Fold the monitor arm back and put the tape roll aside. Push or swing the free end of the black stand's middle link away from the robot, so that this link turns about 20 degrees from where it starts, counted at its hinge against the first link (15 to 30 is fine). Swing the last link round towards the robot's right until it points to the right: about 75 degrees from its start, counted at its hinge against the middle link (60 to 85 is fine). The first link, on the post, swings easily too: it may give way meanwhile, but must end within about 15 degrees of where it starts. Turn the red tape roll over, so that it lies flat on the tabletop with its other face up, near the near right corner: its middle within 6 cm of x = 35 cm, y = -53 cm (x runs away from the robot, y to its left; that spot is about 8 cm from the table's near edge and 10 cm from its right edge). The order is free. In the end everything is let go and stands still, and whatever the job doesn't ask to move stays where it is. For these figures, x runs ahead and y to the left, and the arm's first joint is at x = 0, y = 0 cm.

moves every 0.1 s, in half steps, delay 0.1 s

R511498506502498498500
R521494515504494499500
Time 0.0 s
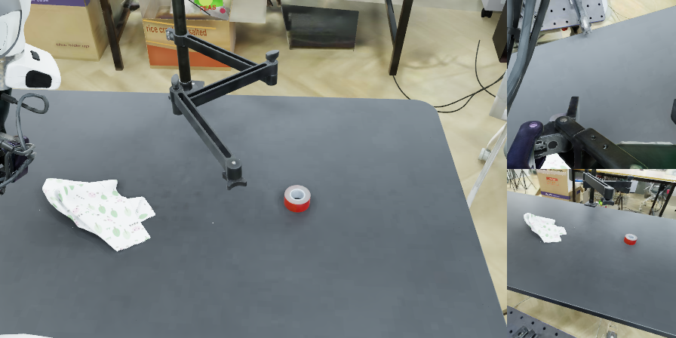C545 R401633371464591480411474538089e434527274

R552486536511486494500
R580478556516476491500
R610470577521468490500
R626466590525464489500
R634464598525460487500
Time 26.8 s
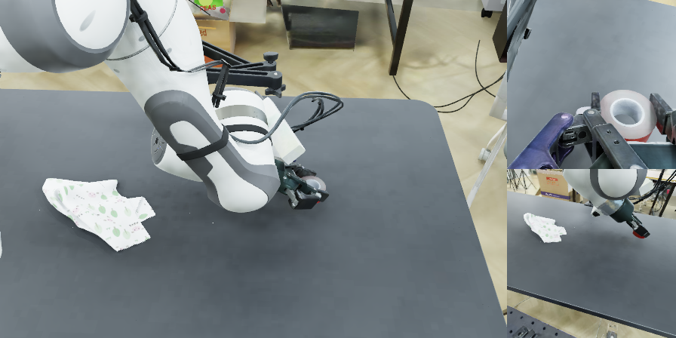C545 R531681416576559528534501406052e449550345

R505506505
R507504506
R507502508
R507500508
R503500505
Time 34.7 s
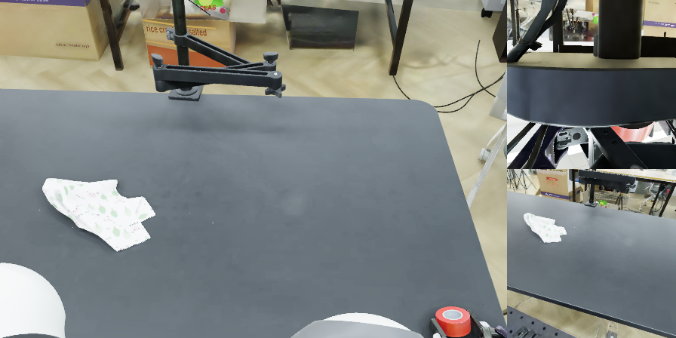C545 R579694356476518595403500475065e515595270

R500500500498500500517
R498502500498500500506
hold
R498504500
R498504500
R498504500
R498504500
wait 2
R498498498
R499492496
R501474488
R502458480
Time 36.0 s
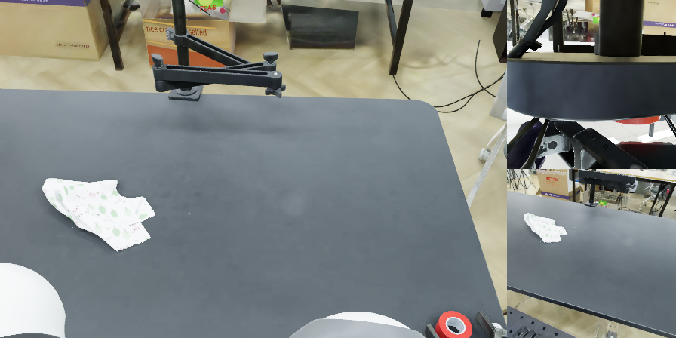C545 R579694356475518595403500475088e515594270

R506436464
R506420452
R504414442
R503416437
R499436449
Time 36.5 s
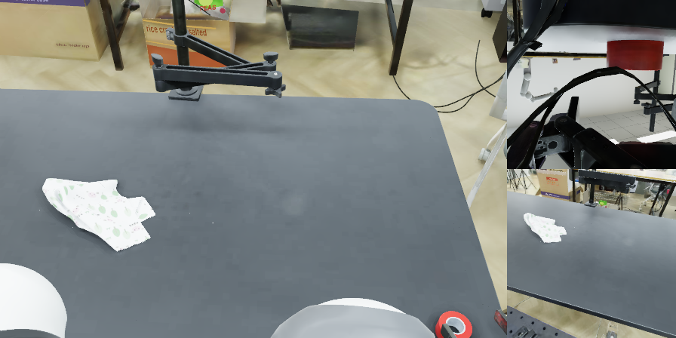C545 R582683350476520595403500475088e513587269

R496454462
R492474480
R490486492
R491494496
R491494496
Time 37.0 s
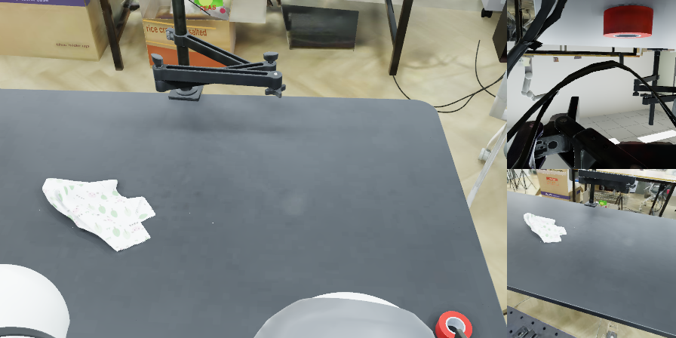C545 R583676344476521595403500476088e511581266

R493494494
R495492495
R497494495
R497494495
R498496498
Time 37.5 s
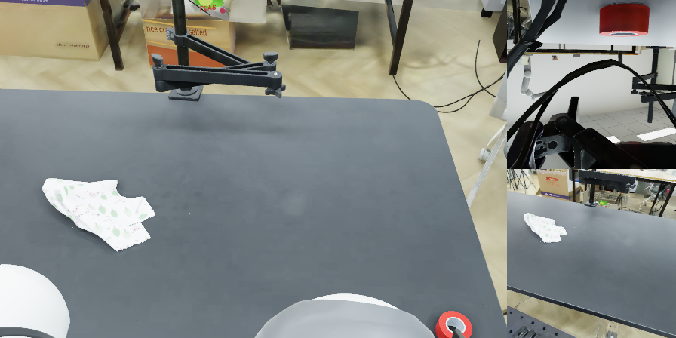C545 R582676344475519595403499475088e511581266

hold
hold
hold
hold
hold
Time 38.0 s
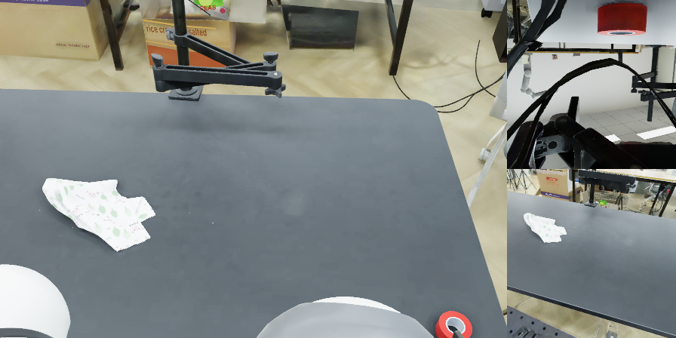C545 R581676343475519595403499475088e510581266

hold
hold
hold
hold
hold
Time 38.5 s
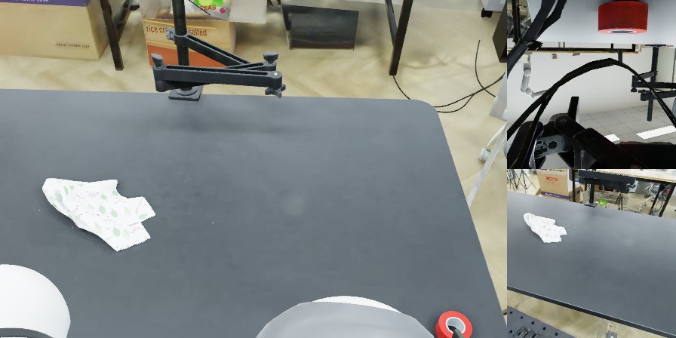C545 R581675344475519595403499475088e510581266

hold
hold
hold
hold
hold
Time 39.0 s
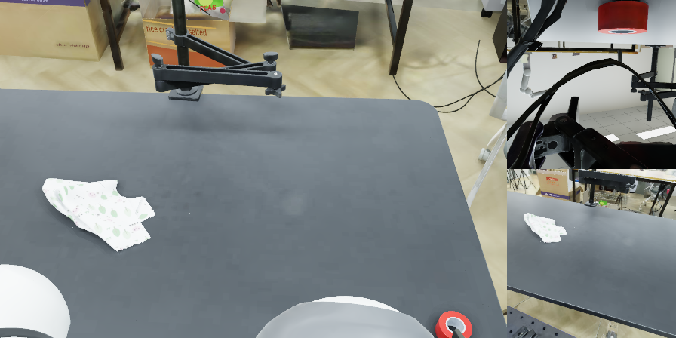C545 R581675344475519595403500475088e510581266

done
